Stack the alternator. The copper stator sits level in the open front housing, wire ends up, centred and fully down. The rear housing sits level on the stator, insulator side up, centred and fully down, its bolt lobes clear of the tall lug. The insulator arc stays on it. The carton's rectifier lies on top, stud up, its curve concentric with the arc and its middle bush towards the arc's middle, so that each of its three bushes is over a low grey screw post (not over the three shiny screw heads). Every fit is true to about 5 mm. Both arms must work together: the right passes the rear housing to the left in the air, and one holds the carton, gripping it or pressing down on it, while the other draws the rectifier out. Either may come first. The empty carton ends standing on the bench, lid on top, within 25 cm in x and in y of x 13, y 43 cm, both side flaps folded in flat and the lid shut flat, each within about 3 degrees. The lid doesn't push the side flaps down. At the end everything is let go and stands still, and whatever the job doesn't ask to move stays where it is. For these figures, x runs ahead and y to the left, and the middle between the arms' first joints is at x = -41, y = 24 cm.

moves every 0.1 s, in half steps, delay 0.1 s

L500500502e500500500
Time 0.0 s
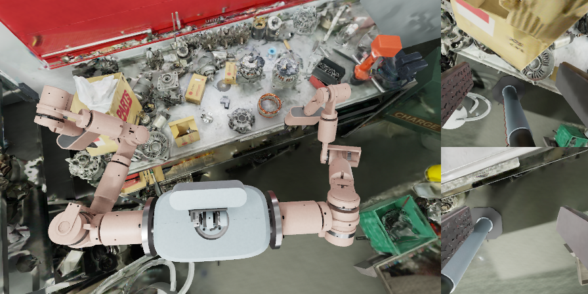C570 R590774373499600506600501503082e612743326 L378730343498597525573485566082e423702334

R500506496 L496496504498502502500e500496500
R500506494 L494492508496506502500e500492502
R500504496 L493490514492510504500e498488502
R500504496 L493486520490514503500e500484502
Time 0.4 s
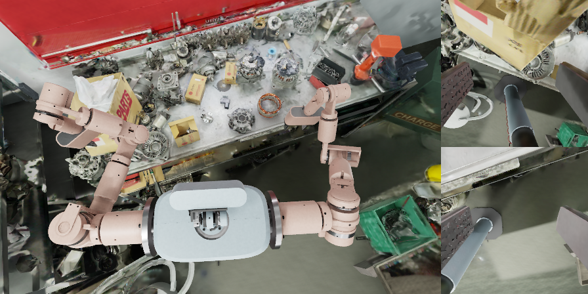C570 R590774373499600506600501503082e612743326 L378729345498598522576487563082e423701335

R500504496 L491484526490518505500e498480504
L491480530488520505500e498476504
L492478534486524507500e498474504
L494476538486528507500e498470504
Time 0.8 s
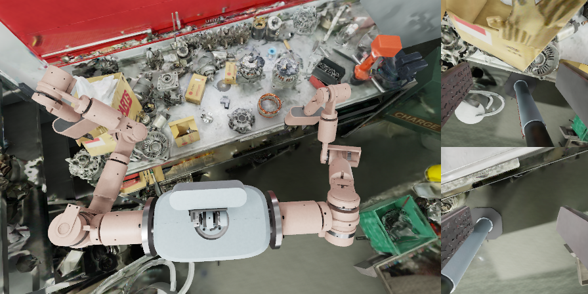C570 R590774373499600506600501503082e612743326 L377725351497599513585496552082e422696335

L496476542486530507500e498468504
L498476546484530507500e496464504
L502474548484534509500e496462502
L505474550484536509500e496462502
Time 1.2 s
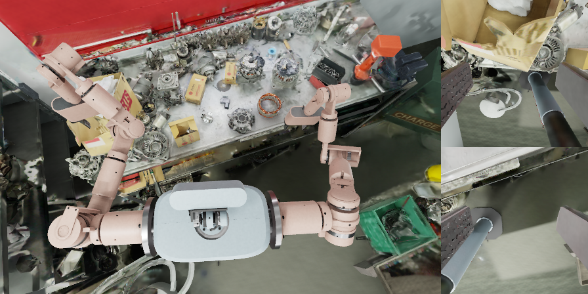C570 R590774373499600506600501503082e612743326 L377720360494600503595505531082e422690336

L509476551484538509500e496460502
L513476551484540509500e496458500
L519476551484542509500e496456500
L526478549484542509500e494456498
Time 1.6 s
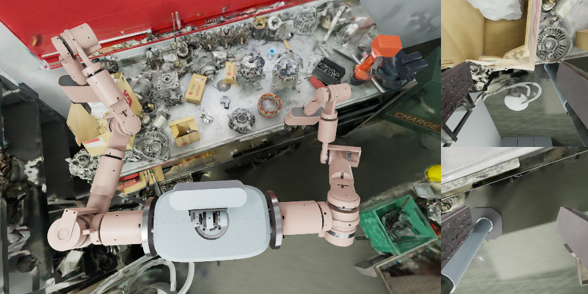C570 R590774373499600506600501503082e612743326 L380716370487599492599513501082e421682336

L530482546486542507500e496456498
L532482542486544507500e496456496
L536484540486544509500e496456494
L540486534486542509500e496458494
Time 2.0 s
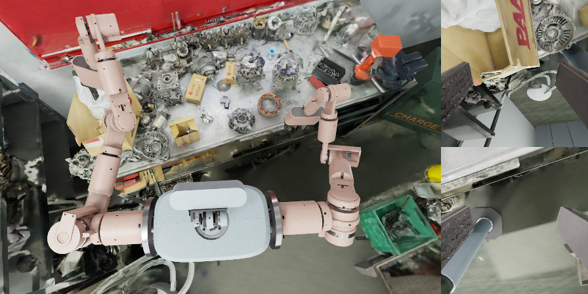C570 R590774373499600506600501503082e612743326 L387713378478597486593517469082e420673335

L543488528488542509500e496460494
L543490522488540509500e496462492
L543492516488538507500e494462492
L544494510488538507500e496466492
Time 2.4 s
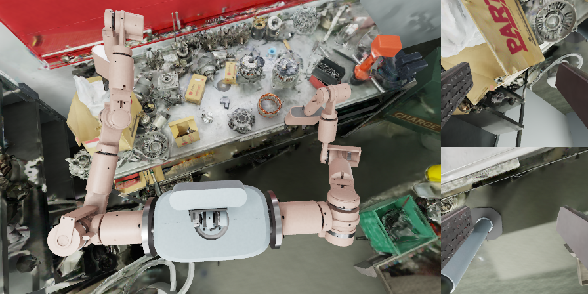C570 R590774373499600506600501503082e612743326 L396711382469594484579517441082e419666334

L540494506490536507500e498470492
L536496504492532508500e500472492
L534498502492530506500e498472492
L534500498492528506500e501470490
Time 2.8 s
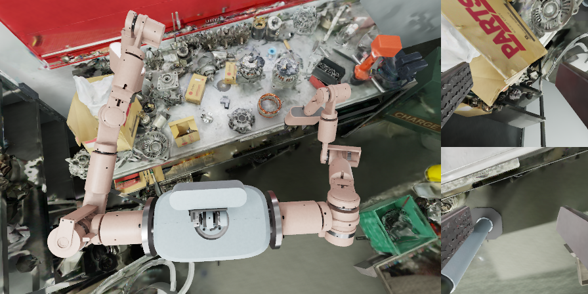C570 R590774373499600506600501503082e612743326 L404711382461591485562515423082e418660332

L528500495494524506500e505470488
L518498495496518506500e504476490
L514498497496514504500e510488493
L512498499498510502500e512494495
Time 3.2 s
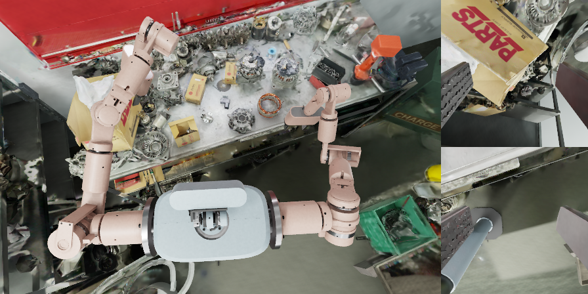C570 R590774373499600506600501503082e612743326 L408711380455589486550512414082e417655331

L508498500500506502500e504496496
L504500502e504500498
hold
hold
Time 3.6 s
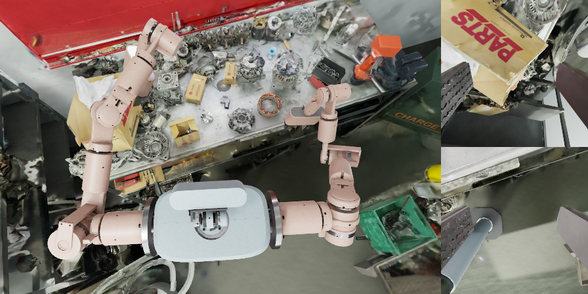C570 R590774373499600506600501503082e612743326 L409711381455588488548512413082e417655331

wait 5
L512512505500506498500e502502500
L547546518499522490500e498508504
L597588527497540480500e498514506
L647620517496554468500e494518508
L693630488492564458500e488520509
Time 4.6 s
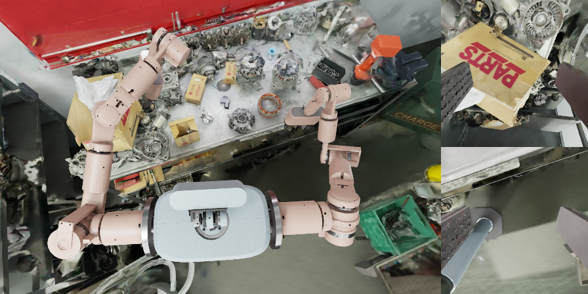C570 R590774373499600506600501503082e612743326 L428727385465594498525507403082e416656332

L723620449492566452500e487524511
L729596413491560447500e487524511
L708564390489552449500e490520509
L661534396490540459500e492516508
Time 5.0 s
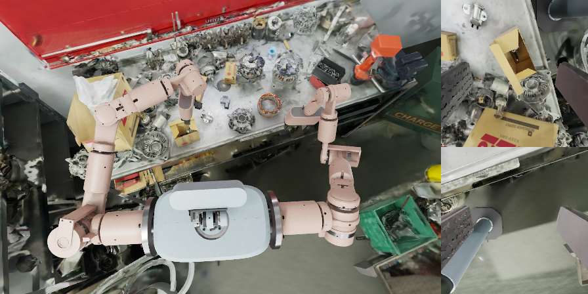C570 R590774373499600506600501503082e612743326 L473747370500600500483500401082e414660333

L598514427495524476500e494510504
L538504470499510490500e496504502
L506500494
hold
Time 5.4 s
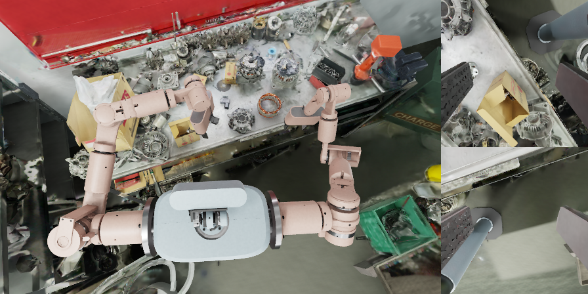C570 R590774373499600506600501503082e612743326 L485748361511599496472500404082e413662334

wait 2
R498500506500496500500e502498502
R491504518502488502500e504494502
R480508533506478506500e510492502
R470514547507468510500e516488503
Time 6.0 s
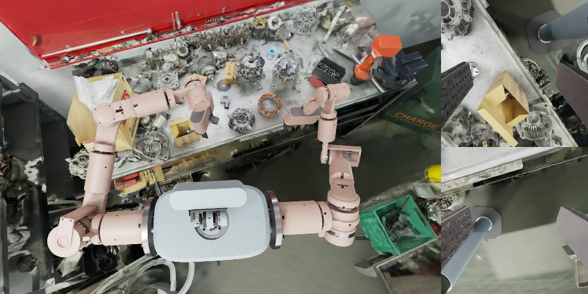C570 R588776376496600507599503512082e613742327 L485748361511599497472500404082e413662334

R459518556509460512500e520484505
R453520562511456515500e522480505
R449522568513454517500e526476505
R446524569515456519500e530474505
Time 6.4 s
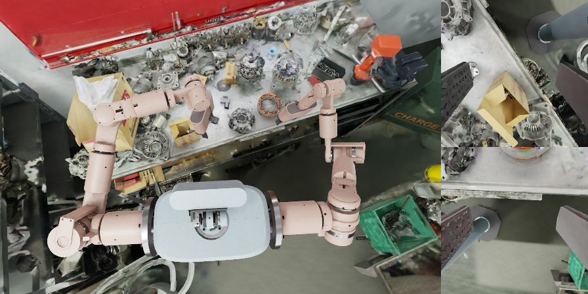C570 R578780389482598512589511544082e618738327 L485748361511599497472500404082e413662334

R450524572519462521500e530472504
R460522574521468521500e532472502
R474518577521474521500e532470504
R490514582523482519500e530468504
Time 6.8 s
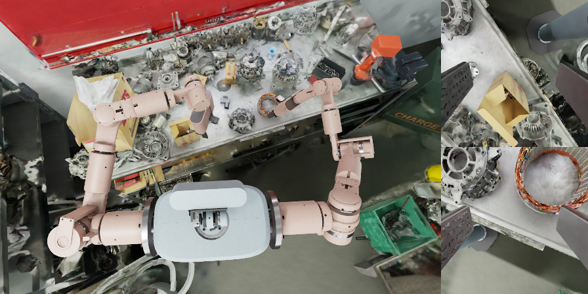C570 R568785405463591519572515568082e624733328 L485748361511599497472500404082e413662334

R508512584525490515500e530470502
R526510585525496511500e528472499
R542506582524500507500e524474499
R550504575522504503500e522476499
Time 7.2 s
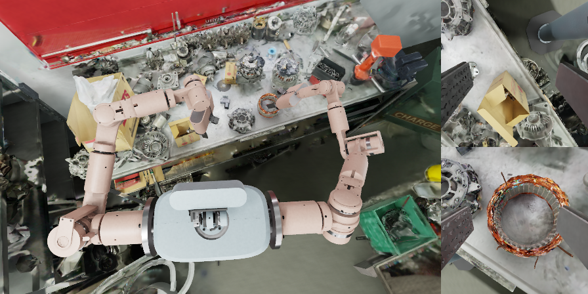C570 R572787422454583533567508574082e629728328 L485748361511599497472500404082e413662334

R551502561518506501500e518482497
R544502544514506501500e514486497
R529500527508504500500e510492499
R513500511e504496500
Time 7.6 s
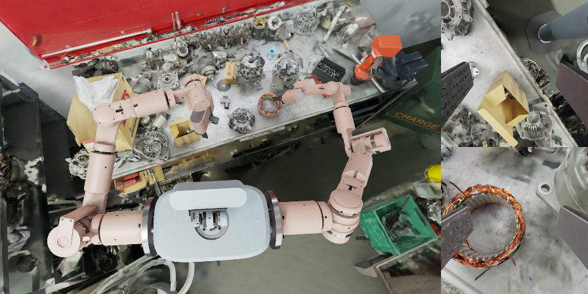C570 R581787432455579543569500572082e632725328 L485748361511599497472500404082e413662334

hold
hold
hold
hold
R498506502500500500462
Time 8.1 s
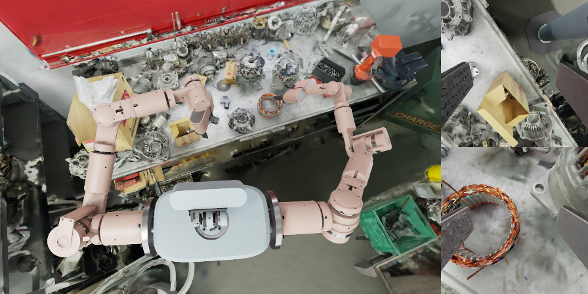C570 R581787432455579543569500572082e632724328 L485748361511599497472500404082e413662334

R498510502500500500462
R498520502500500500483
R496524502500500500495
R496526502
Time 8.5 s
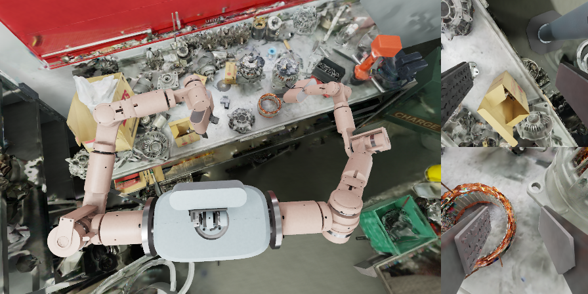C570 R581790433456578544570499572045e631725328 L485748361511599497472500404082e413662334

R496528502
R496528502500500500493
R494526502500500500493
R494526504
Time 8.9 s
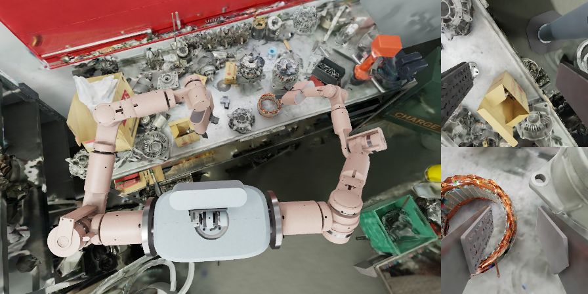C570 R581795434456578544570499572039e629727329 L485748361511599497472500404082e413662334

R494526504
R492526504
R492526506
R494522504
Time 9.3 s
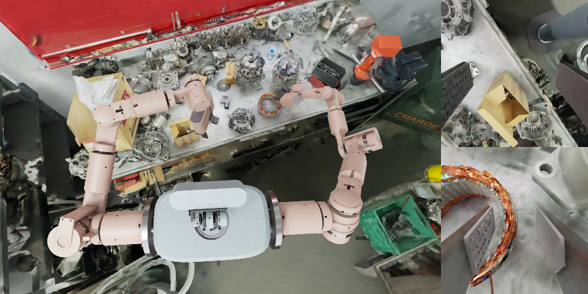C570 R580800435456578544569499572038e626729329 L485748361511599497472500404082e413662334

R494516502
R496508502500500500462
R498502500500500500462
R500500500502500500484
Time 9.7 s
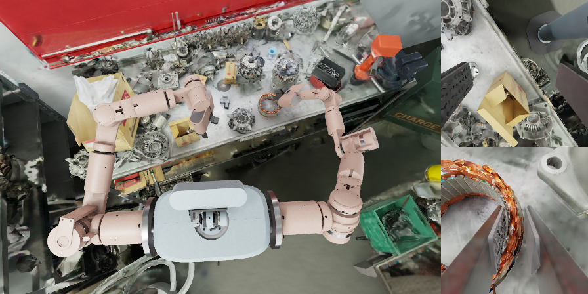C570 R579802435455578543570500572017e624729330 L485748361511599497472500404082e413662334

R500500500500500500484
R500502500500500500484
R500490500
R502478500
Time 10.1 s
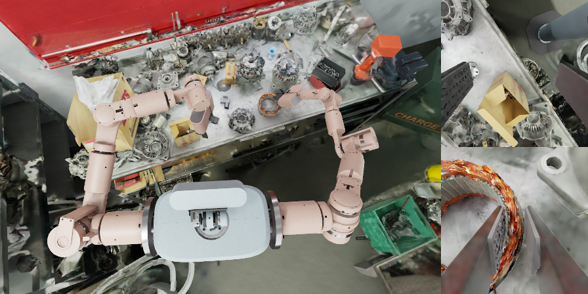C570 R578802435456578544569499572017e625729329 L485748361511599497472500404082e413662334

R496460498
R492448496
R477434489
R463426482
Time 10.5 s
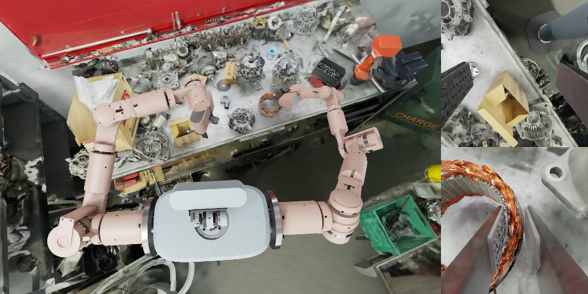C570 R577795432456579542569499572017e628727329 L485748361511599497472500404082e413662334

R453426474
R447424471
R445424469
R445424469
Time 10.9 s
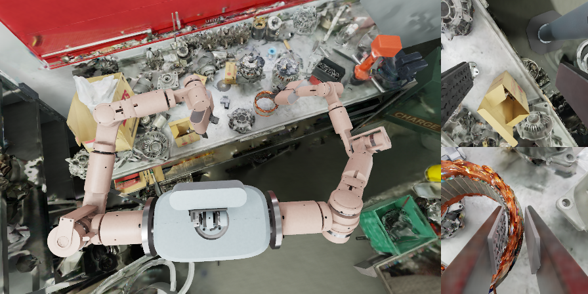C570 R566780426456579542569500572017e633723328 L485748361511599497472500404082e413662334

R445422471
R443422471
R467452484
R488480497
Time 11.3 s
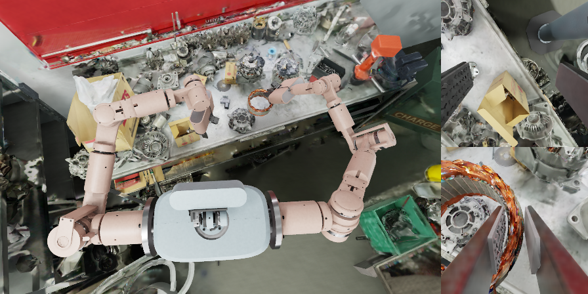C570 R557768420456579543569499573017e634719329 L485748361511599497472500404082e413662334

R498496502
R498494502
R496494502
R496494502
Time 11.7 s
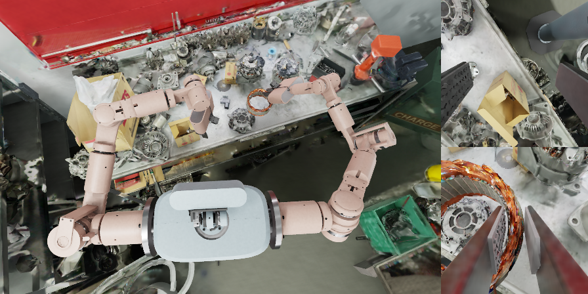C570 R557768420456579542569499573017e633719330 L485748361511599497472500404082e413662334

R498496502
hold
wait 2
R466500490498494500490e486498509
R382498466498476504490e450496532
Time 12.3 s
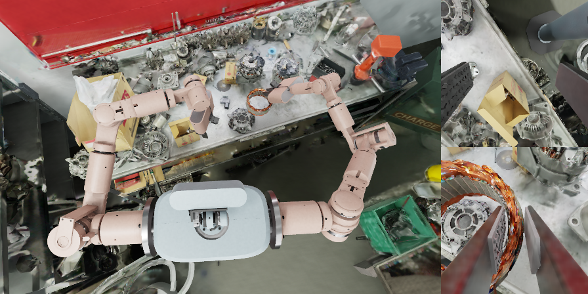C570 R556768420456579542568499573017e630718332 L485748361511599497472500404082e413662334

R287490429496454506490e409490554
R233482392496438506490e375478566
R238474373500436502490e365466561
R288476375502446498490e380464546
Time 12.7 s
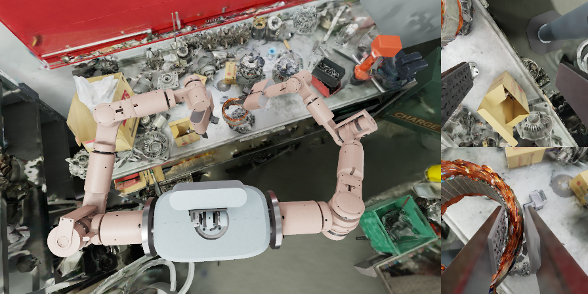C570 R509765401442579520536503593017e614715340 L485748361511599497472500404082e413662334

R368484413502464496490e419472526
R446494461500484498490e463486510
R488500491
hold
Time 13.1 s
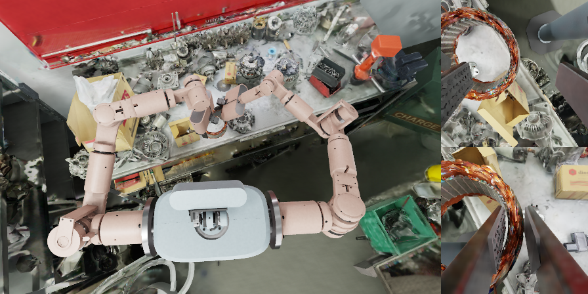C570 R492763390440579512521502598017e601711345 L485748361511599497472500404082e413662334

hold
hold
hold
L502506500500498500460
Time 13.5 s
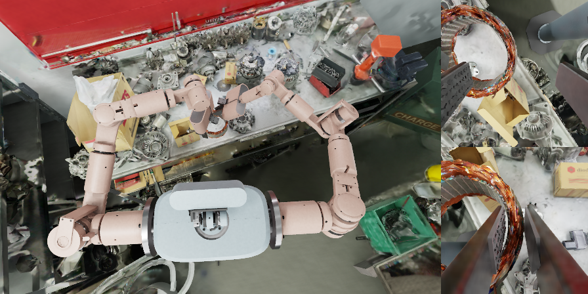C570 R493763390440579512521502598017e601711345 L485748361511599497472500404082e413662334

L504512500500498500460
L506518498498496498482
L506524498498496498495
L506526500500496498500
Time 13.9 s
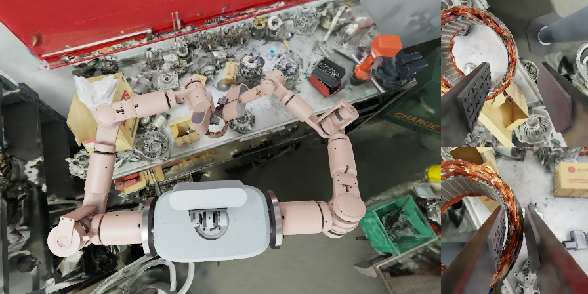C570 R493763390440579512521502598017e601711345 L486752361513599496474499403043e413663335

L508526500500496500500
L506524498500496500493
L506526498500496498493
L504526498
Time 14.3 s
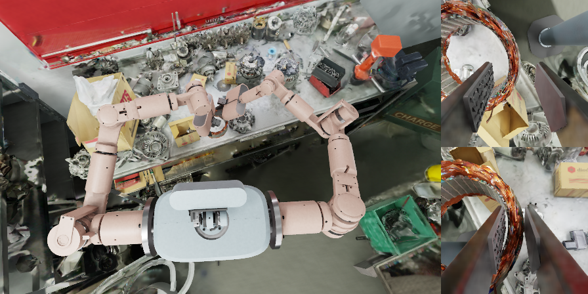C570 R493763390440579512521502598017e601711345 L488757361514599497477500403037e414666335

L504526498
L504526498
L504526500
L502522498
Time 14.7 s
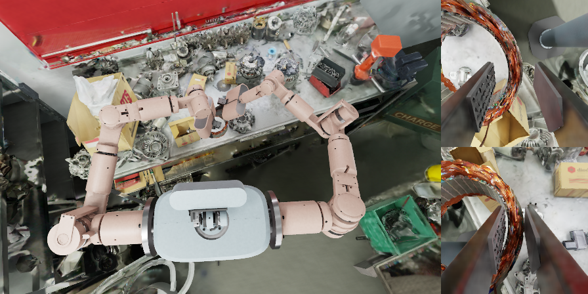C570 R493763390440579512521502598017e601711345 L488762361514599497478500402037e414669336

L502518498
L502510498498500500464
L500504500498500500464
L500500500500500500484
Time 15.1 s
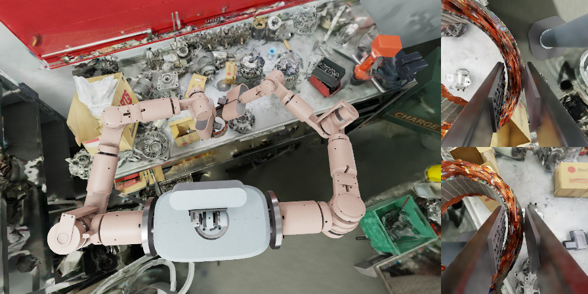C570 R493763390440579512521502598017e601711345 L489764361514599496478500402018e414670336

L500500500500500500483
L500500500500500500483
R500500500500500500522
R500500500500500500522
R500500502502498500511
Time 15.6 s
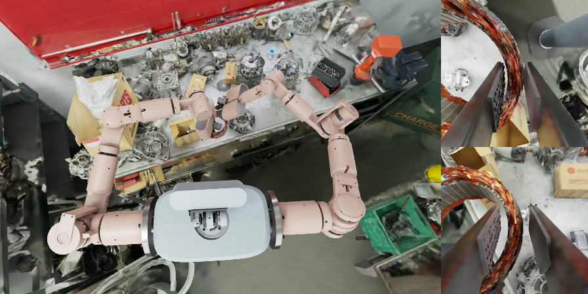C570 R492762390439579512522503598038e601711345 L488765360513599495478498402018e414671336

R504504500 L502496502
R502504500
hold
R502488500 L500494500
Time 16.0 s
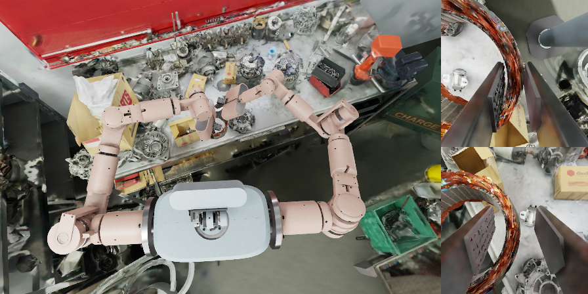C570 R492762390439578512521502598038e601711345 L488765360513599495478499403018e415670336

R504476500 L500488500
R504470500 L500486500
R502470500 L500486500
R502480500 L500490500
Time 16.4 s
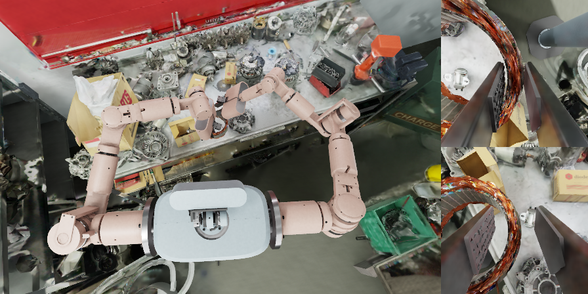C570 R492757390439578512521502598038e601708346 L488763360513599496478499403018e414669336

R510448502 L500472500
R516410503 L500452500
R519388513502500500519 L502440502
R523388519502500500519 L500438502
